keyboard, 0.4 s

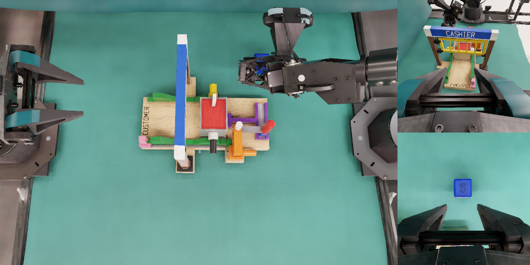R 158 600 285, 1 88 48, 100 1 -3, 51. L -207 425 155, 93 36 8, 8 0 -100, 49. Camera 673, 0 98 22, 100 0 0

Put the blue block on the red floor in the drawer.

R> d6 f40 w11 q1 l2
